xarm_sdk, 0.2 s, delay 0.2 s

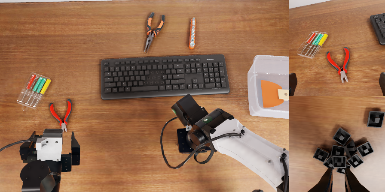R 201 -115 40, 5 4 -100, 5 -100 -4, 15. L 214 263 134, 90 9 -43, 1 -98 -18, 94. Camera 27 35 897, 36 -2 -93, -3 -100 1
right.set_servo_cartesian([200.9, -115.4, 40.3, -177.8, -3.2, 3.0])
right.set_gripper_position(135)
left.set_servo_cartesian([214.1, 263.1, 134.3, -156.7, -62.2, -20.4])
left.set_gripper_position(849)

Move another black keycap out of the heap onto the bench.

right.set_servo_cartesian([206.3, -114.3, 43.6, -178.6, -3.3, 2.9])
right.set_gripper_position(138)
left.set_servo_cartesian([214.1, 263.1, 134.5, -156.6, -62.3, -20.5])
left.set_gripper_position(850)
